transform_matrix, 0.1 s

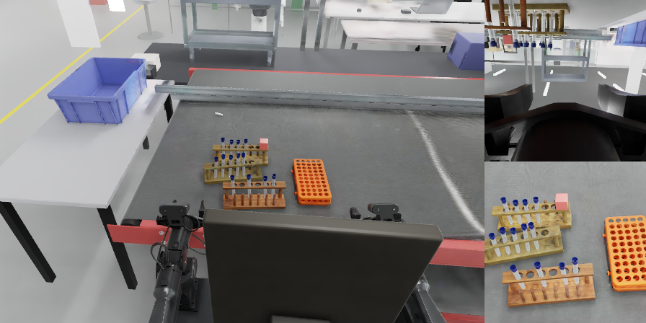R 185 -295 125, 97 3 -25, -3 100 2, 81. L 187 286 166, 99 -8 -7, 7 100 -3, 82. Camera -548 135 927, 78 -2 -63, -2 -100 0
right matrix: -0.246 -0.029 0.969 0.185 0.009 0.999 0.033 -0.295 -0.969 0.017 -0.246 0.125; gripper: 0.081
left matrix: -0.069 0.074 0.995 0.187 -0.030 0.997 -0.077 0.286 -0.997 -0.035 -0.067 0.166; gripper: 0.082

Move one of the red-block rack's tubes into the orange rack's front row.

right matrix: -0.240 -0.037 0.970 0.189 0.000 0.999 0.038 -0.294 -0.971 0.010 -0.240 0.135; gripper: 0.042
left matrix: -0.091 0.074 0.993 0.190 -0.020 0.997 -0.076 0.286 -0.996 -0.027 -0.089 0.174; gripper: 0.042
